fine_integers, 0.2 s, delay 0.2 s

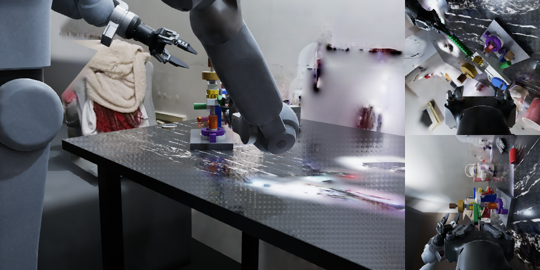R 444 -197 143, 39 92 -1, 1 -1 -100, 11. L 494 4 239, 69 -53 -48, 17 77 -61, 66. Camera -278 -1018 304, 61 76 -22, 78 -62 0
44396,-19692,14315,-15566,3119,-3236,1092,49438,378,23856,-1336,21936,-8519,6560

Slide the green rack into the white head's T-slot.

44668,-19526,14283,-15789,3150,-3371,0,49443,371,23863,-1340,21939,-8514,6616
